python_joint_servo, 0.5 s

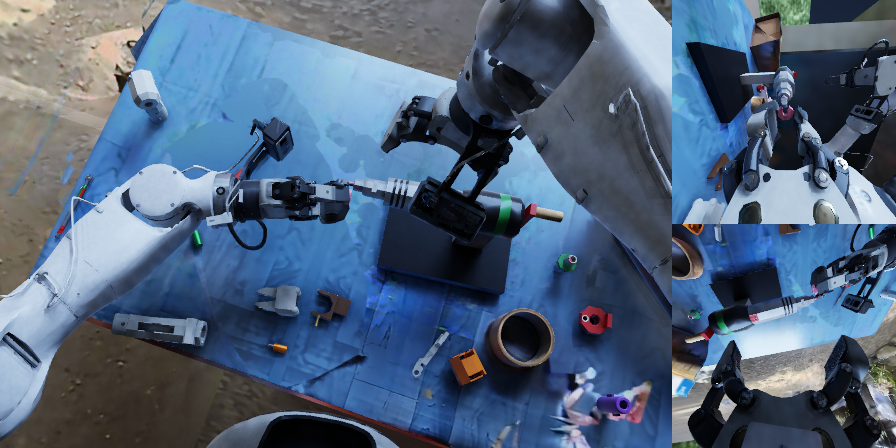R joints 42 -82 -48 -57 -107 -41 -72, 515 -82 273, -6 21 -98, 24 95 19, 119. L joints 40 -61 -33 -61 -53 -19 -54, 497 23 149, 20 -98 1, -1 1 100, 19. Camera 232 -15 857, 30 5 -95, 17 -98 0
right.servo_j([0.724, -1.431, -0.845, -0.995, -1.867, -0.709, -1.253])
right.gripper.move(0.119)
left.servo_j([0.700, -1.068, -0.567, -1.071, -0.927, -0.332, -0.945])
left.gripper.move(0.019)

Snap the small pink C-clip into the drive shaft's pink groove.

right.gripper.move(0.120)
left.servo_j([0.665, -1.112, -0.569, -0.986, -0.932, -0.339, -0.981])
left.gripper.move(0.000)
